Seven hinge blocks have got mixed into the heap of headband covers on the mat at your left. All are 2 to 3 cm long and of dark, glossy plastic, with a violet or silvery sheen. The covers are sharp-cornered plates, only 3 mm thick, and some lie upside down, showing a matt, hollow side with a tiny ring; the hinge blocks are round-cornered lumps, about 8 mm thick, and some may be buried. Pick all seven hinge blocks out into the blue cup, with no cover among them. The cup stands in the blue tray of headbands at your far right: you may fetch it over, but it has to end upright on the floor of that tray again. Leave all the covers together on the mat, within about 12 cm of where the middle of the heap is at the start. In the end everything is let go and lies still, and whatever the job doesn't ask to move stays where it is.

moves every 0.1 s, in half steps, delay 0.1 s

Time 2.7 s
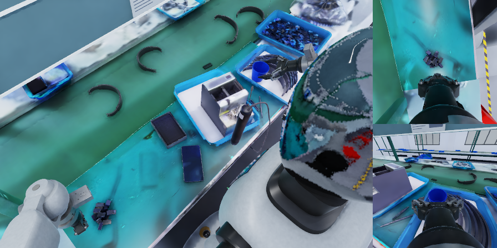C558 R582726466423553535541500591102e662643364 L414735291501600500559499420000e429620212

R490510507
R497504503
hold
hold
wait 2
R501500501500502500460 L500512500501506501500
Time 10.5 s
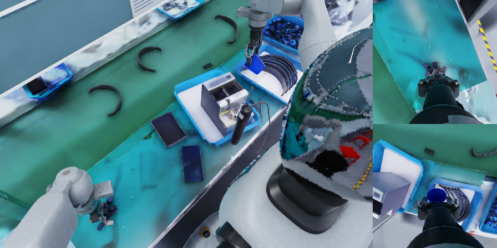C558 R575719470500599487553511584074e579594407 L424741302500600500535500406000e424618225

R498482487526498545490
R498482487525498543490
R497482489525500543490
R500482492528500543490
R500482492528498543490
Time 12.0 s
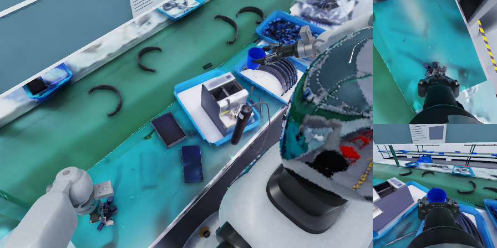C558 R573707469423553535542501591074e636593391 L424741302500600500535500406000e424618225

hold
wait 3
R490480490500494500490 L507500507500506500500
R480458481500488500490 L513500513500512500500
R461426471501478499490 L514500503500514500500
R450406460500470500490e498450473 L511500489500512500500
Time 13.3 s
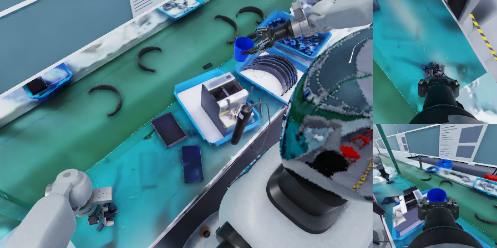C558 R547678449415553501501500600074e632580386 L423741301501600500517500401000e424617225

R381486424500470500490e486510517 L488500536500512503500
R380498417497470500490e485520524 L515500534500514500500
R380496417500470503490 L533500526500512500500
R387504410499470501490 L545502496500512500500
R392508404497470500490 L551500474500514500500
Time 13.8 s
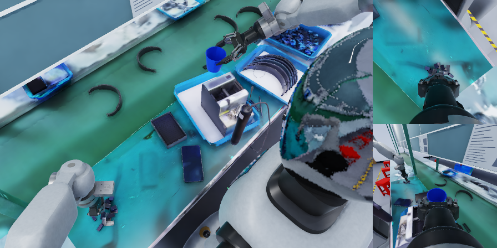C558 R517676429418553479475499597074e624581392 L427741307500600500505500400000e424617229

R401514395499474499490e452510532 L523500447500514500500
R405516391500476500490e454508528 L498500439500514500500
R412516381499476501490 L465502455499512499500
R422524377499478499490 L447500477499512499500
R432528372499478499490 L434498511501510501500
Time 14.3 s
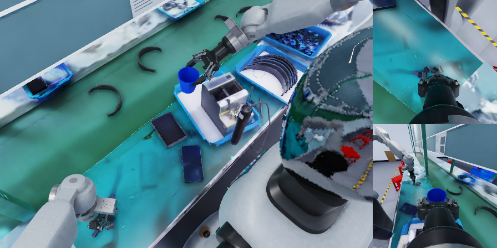C558 R494680402424553463455499590074e610582399 L424740296501600499492499400000e425616223

R436530371499478499490e440514525 L443500533501510501500
R439540371499476499490e433526529 L470500554501512501500
R440546372497476500490 L492500562500510500500
R444562379497480500490 L522502555500512500500e488490561
R450576385499484499490 L537500545500512500500
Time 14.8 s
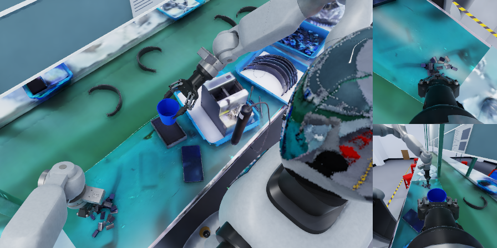C558 R477690372432553449440499580074e590587405 L419740309500600500482500402000e423615231

R459592393499488499490 L557502516500514500500
R462600399499490499490e406576520 L565502499500514500500
R466604411497490497490e414586517 L565502474499514499500
R468598421496492499490 L553500457500514500500
R475578442497494500490 L533500440500512500500
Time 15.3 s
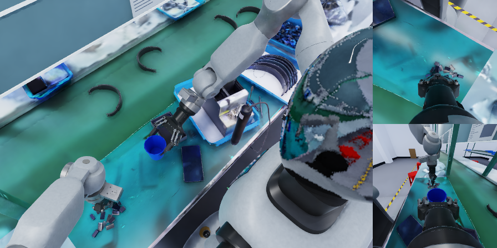C558 R466714349437553443433499574074e567600408 L432741307500600500470500405000e423614232

R484560456 L519500435499512499500
R488530480 L493500438499512499500
R498510490 L477500444500512500500
L456500460500512500500
L447502471501512499500
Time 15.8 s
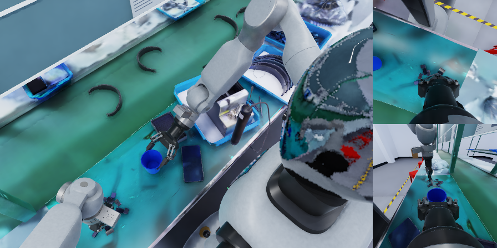C558 R465722344438553442432500573074e558608408 L430741293501600499458499409000e426614220

L432500493501510501500
L432502504500510500500
L438500529500512500500
L444498543499510501500
L463498556500512503500
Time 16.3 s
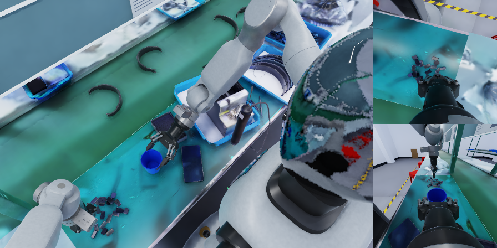C558 R465722344438552442432500573074e558608408 L415741296501600499448500415000e426613222

L478500560501512501500
L501502562500512500500
L514500561500512500500e491486569
L516500538500514500500e496484547
L504500513499512501500
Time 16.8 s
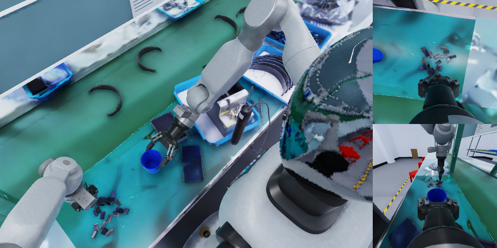C558 R465722344438552442432500573074e558608408 L415740311500600500438500421000e423611237

L502472513500510500500
L500440528500512500500
L496430547501510501500
L495436557501508501500e506454542
L493464535e505468532
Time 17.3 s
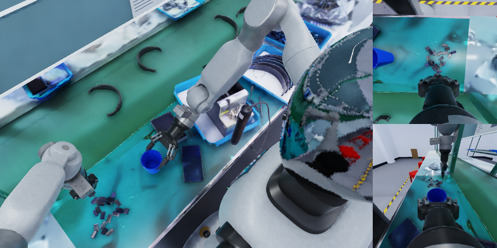C558 R465722344438552442432500573074e558608408 L416728319500600499431500427000e423606241

L490488510
L498504493
L500502494
L500502494
L500502494
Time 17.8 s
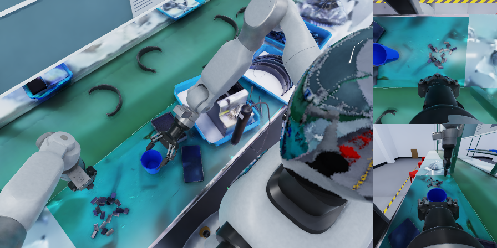C558 R465722344438552442432500573074e558608408 L415726321499600500431499428000e424602244

hold
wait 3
L516508501500528500522
L533516501499556499522
L548518502500564497517
L544518501499564499505
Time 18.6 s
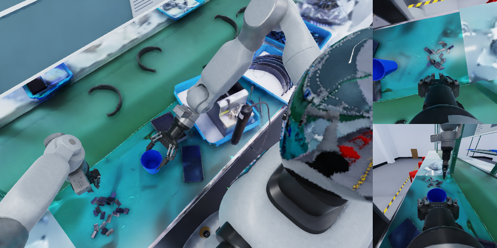C558 R465722344438552442432500573074e558608408 L420730321500600500411500454021e424601246

L540516497497564500500
L541518495499564499500
L545518496499564499500e512476537
L545518499499564499500e518468551
L527510498499536499500
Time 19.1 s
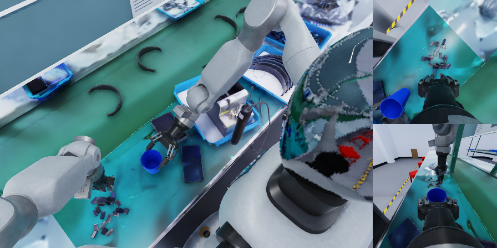C558 R465722344438552442432500573074e558608408 L430734321499600500401500513021e427593256

L507502496499508499500
hold
L499498504
L499500504
hold
hold
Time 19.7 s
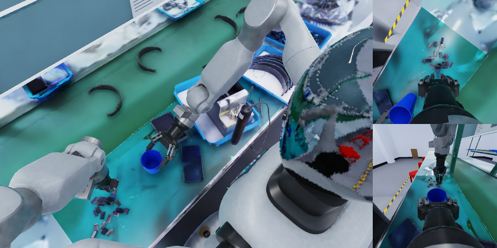C558 R465722344438552442432500573074e558608408 L431734320500600499401500516021e428591259

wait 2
L499512496
L496522490
L496526490e510490535
L496526496e516482546
L494516497
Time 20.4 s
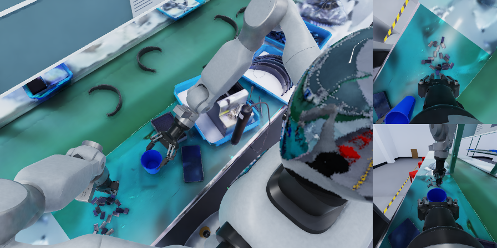C558 R465722344438552442432500573074e558608408 L431739320500600499401500517021e429590263

L496510496
L500506497e512488522
Le512486522
L497498497
hold
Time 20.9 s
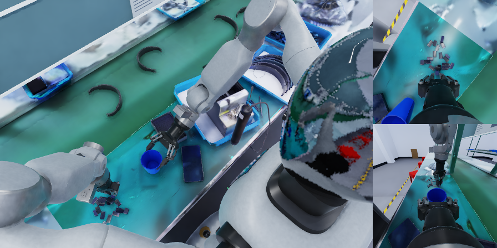C558 R465722344438552442432500573074e558608408 L430741319500600499401500517021e431589268

hold
hold
hold
L500500500501502501488
L500500500501502501488
L500502497500500500491
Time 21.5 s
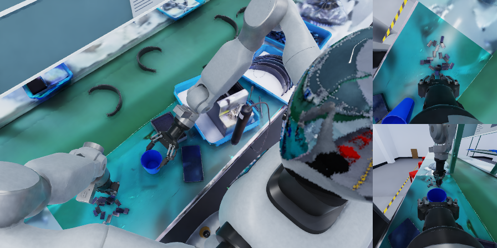C558 R465722344438552442432500573074e558608408 L431740319500600499401500517013e431588268

hold
hold
hold
L500488500500500500506
L500476500
L501454501e528450508
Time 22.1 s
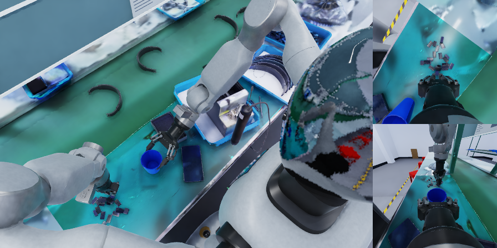C558 R465722344438552442432500573074e558608408 L430738319500600500401500517013e432586268

L501440499e538434509
L499458501
L500488500
L506502497
hold
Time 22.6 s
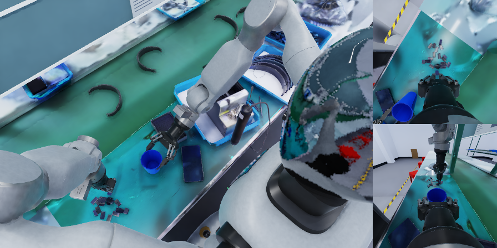C558 R465722344438552442432500573074e558608408 L430730319500600500401500517013e437577268

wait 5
L527472518500476497500
L554446533501452493500
L566428547504446493500e546442516
L566428541503442494500e561432529
L559436540501444496500
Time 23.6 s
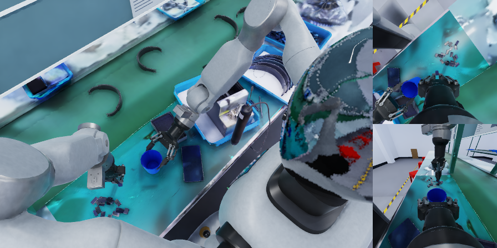C558 R465722344438552442432500573074e558608408 L443718327506600502403506475013e443570271

L560446539501442493500
L574460547503442494500
L586470555503444494500
L584506548501452493500e495518526
L570534546501458496500e462548525
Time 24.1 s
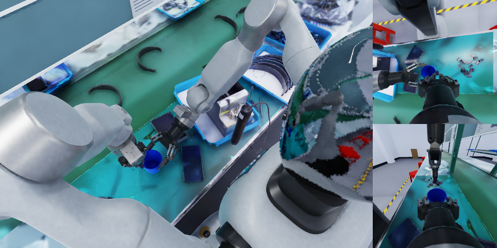C558 R465722344438552442432500573074e558608408 L462710340509599508430512429013e453563279

L551566528500476494500
L526582517
L507572510e451574522
L503554506e449570501
L503526506
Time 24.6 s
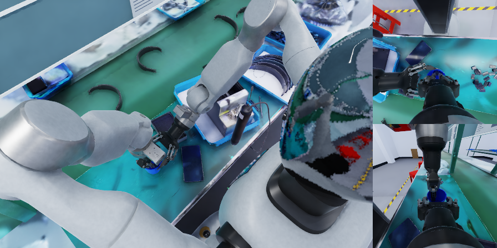C558 R465722343438552442432500573074e558608408 L470727344510599509438513422013e445577286

L501506504
L499498504
L499498504
L497498503
L497498503
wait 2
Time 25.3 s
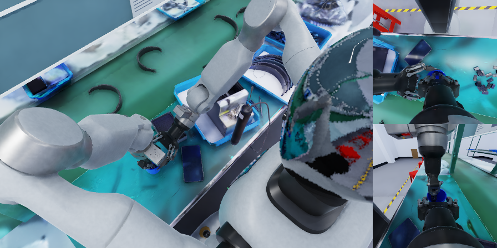C558 R465722343438552442432500573074e558608408 L470728344510599509439514422013e443580286

hold
hold
L500498500500500500515
L500496500500500500515
L497468497500500500511
L494444492e485482446
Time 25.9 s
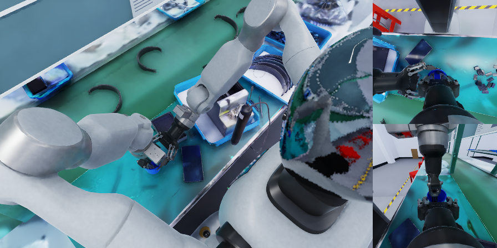C558 R465722343438552441431500573074e558608408 L469725345510599509439514422026e442578282

L481420471499496501500e483468417
L471408452499490501500
L451452424496482504500
L436508399493474504500
L438554389489470503500
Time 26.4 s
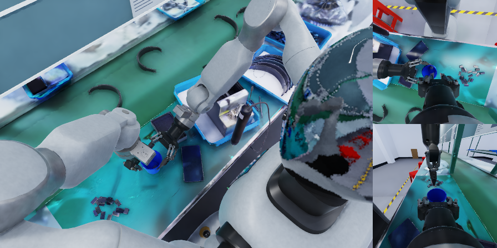C558 R464722343438552442432500573074e558608408 L458712330507599508449510415027e439573264

L442572402490468504500e465540461
L448584407490470504500e461552471
L451586410490472504500
L461568431492478503500
L468552447494484503500
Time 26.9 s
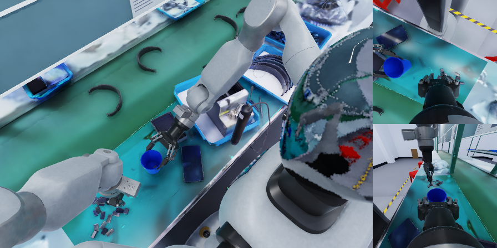C558 R465722344438552442432500573074e558608408 L445731308501600500472501404027e432581256

L480526475499492501500
L494510489
hold
hold
hold
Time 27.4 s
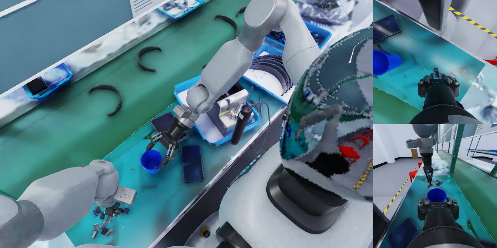C558 R465722344438552442432500573074e558608408 L442734305501600500475500403027e431584255

hold
L511512500500502500500
L521524498500506500500
L518526498
L507524498
L499516501
L497510503
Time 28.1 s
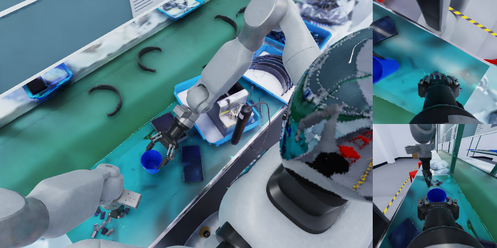C558 R465722344438552442432500573074e558608408 L445740305501600500473500404027e430587258

L499504504
hold
hold
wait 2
L499500501500500500487
L500500500500500500487
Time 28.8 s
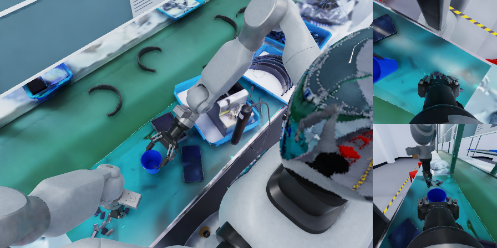C558 R465722344438552442432500573074e558608408 L444741305501600500473500404024e429588259

L500500500500500500491
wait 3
L503496500500500500506
L504492499
L504480499
L503470497
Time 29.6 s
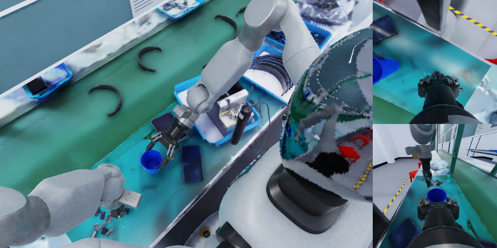C558 R465722344438552442432500573074e558608408 L445739305500600500472500404019e430586258

L501456499
L503450497
L500470497
L501492496
L501500493
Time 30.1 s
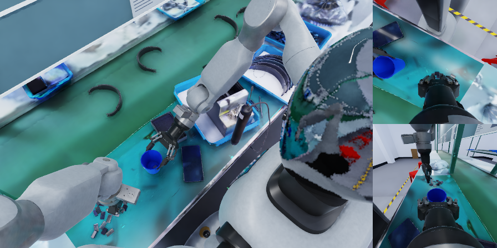C558 R465722344438552442432500573074e558608408 L445730306500600500472501404019e432581254

L501500496
L501500496
L501500496
L500500497
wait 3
L513470532501510499500
L529440565504520496500
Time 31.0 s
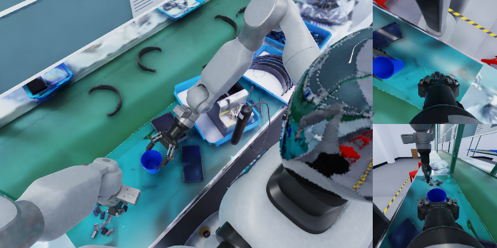C558 R465722344438552442432500573074e558608408 L447729306502600499471500404019e433579255

L535420596511526497500
L537418597510528496500
L541428604510530496500
L541440613511528497500e511494541
L547480612510528496500e501518565
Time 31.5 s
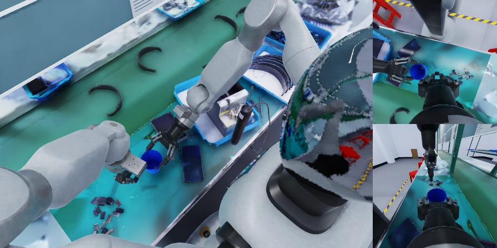C558 R465722344438552442432500573074e558608408 L458710331507600506448509415019e438575262

L550514615508526494500
L534560574504514496500
L518590542
L510584513
L507562507
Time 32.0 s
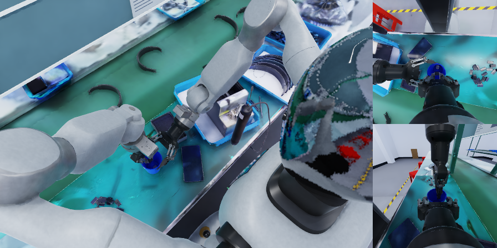C558 R465722344438552442432500573074e558608408 L466724347511599509438514422019e437583278

L500530508e492530511
L500510503e493516502
L499498507
L500498506
L501498504
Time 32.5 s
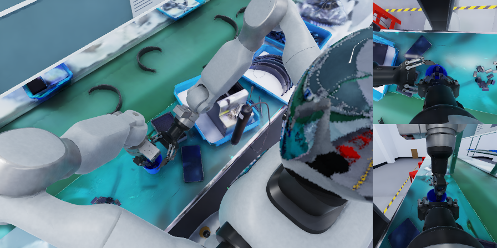C558 R465722344438552442432500573074e558608408 L466728347511599509439514422019e436588281

L501500504
hold
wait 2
L500498500501500501514
L500496500501500501514
L500472497500500500510
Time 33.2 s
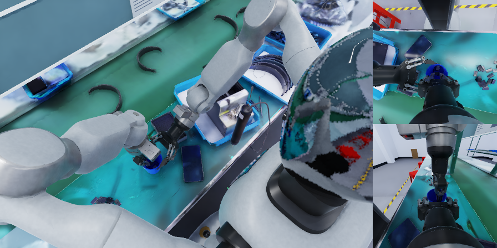C558 R465722344438552442432500573074e558608408 L466728348510599509438514422029e436586279

L494446494
L481420479
L475406465499498501500
L455444434496490504500
L438488406493486504500e482494407
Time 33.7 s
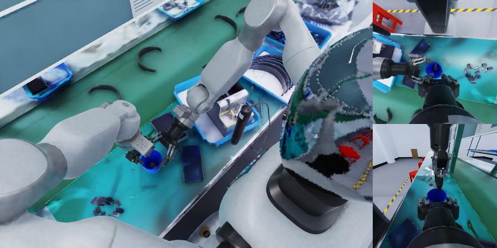C558 R465722343438552442432500573074e558608408 L460710341508599510441513421031e436579266

L435526386490486504500e473518410
L439536396493488504500
L442548396494488503500
L441552400494488503500
L443554400494488503500
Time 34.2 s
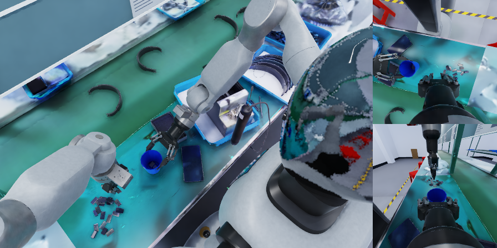C558 R465722343438552442432500573074e558608408 L442720314504600504450505414031e431583245

L441552403494490503500e488538424
L442552405494490503500e490542424
L445550407496488501500
L458540426496490501500
L465530444496494501500
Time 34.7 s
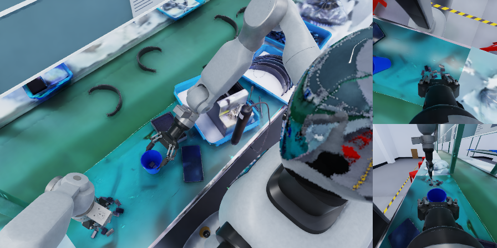C558 R465722343438552442432500573074e558608408 L428732292501600500457500410031e429591230

L481514473
L493506490
hold
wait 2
L510510498
L520522494503504500500
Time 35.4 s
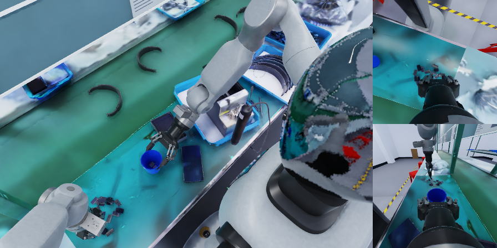C558 R465722343438552442432500573074e558608408 L425735288500600499458499409031e429593227

L517528494
L511528494
L500518497
L497510500
L499504501
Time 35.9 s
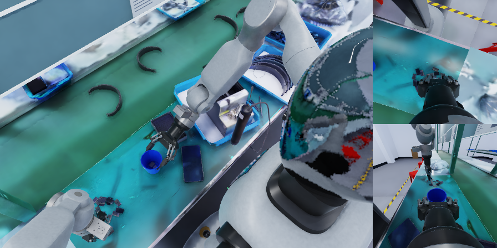C558 R465722343438552442432500573074e558608408 L428740288501600500456500410031e428595228

hold
hold
hold
hold
L500500500500500500486
L500500500500500500486
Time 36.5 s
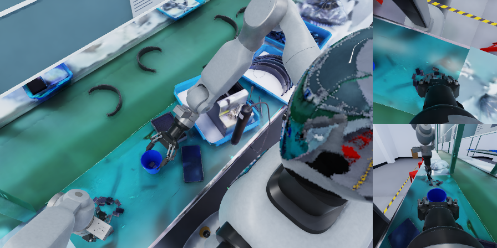C558 R465722343438552442432500573074e558608408 L428740288500600500456500410028e428595228

L500500500500500500490
hold
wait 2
L500488500500500500506
L500476500
L501456499
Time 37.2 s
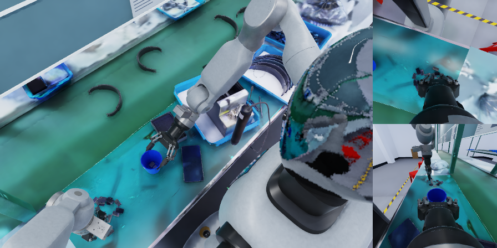C558 R465722343438552442432500573074e558608408 L427738288500600501456500410021e429594227

L501440496
L501462499
L503490500
L506502494
L501502496
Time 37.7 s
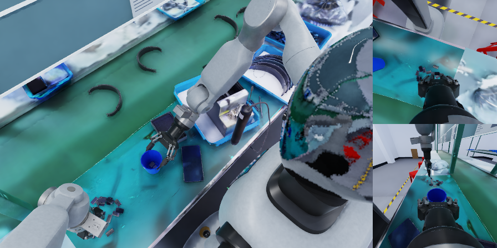C558 R465722344438552442432500573074e558608408 L427730288500600501456501410021e431591223

L501502496
L501502496
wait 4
L523482534501502499500
L545464566503506497500
L557452591504510499500
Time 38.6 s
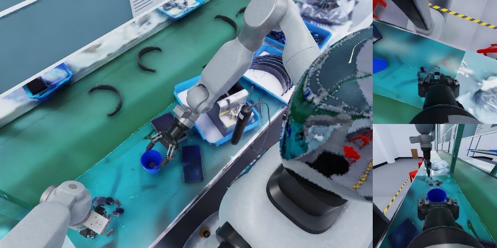C558 R465722344438552442432500573074e558608408 L432727294502600501455502411021e431589227

L559452591504510499500
L562450594506512497500
L562450594504512496500
L559452594506510497500
L558454595506510497500e504488562
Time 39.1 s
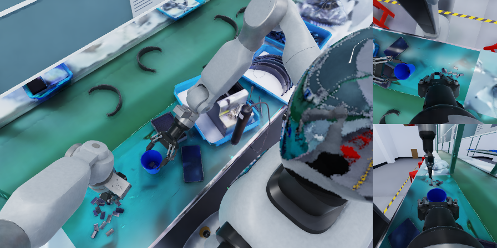C558 R465722344438552442432500573074e558608408 L448714317505600505448507415021e432582245

L561464598506512497500e504496568
L564472604507512496500
L561498598507512496500
L559520597507512496500
L541556562506508497500
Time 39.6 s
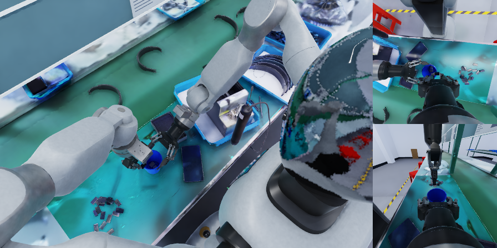C558 R465722344438552442432500573074e558608408 L465711341510599508439513422021e433582264

L522580535
L510574510
L507556507
L500528506
L501508501
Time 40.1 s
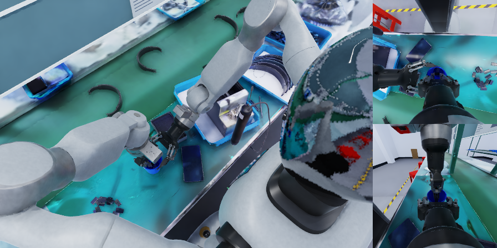C558 R465722344438552442432500573074e558608408 L468726345511599509438514423021e433590276

L500498506
L500498506
L500500506
L500500506
hold
hold
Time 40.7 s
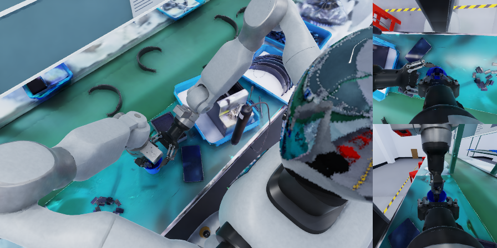C558 R465722344438552442432500573074e558608408 L467726346510599510438514423021e433591276

hold
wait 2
L501498499499498499514
L500496500499498499506
L494468497
L493440493
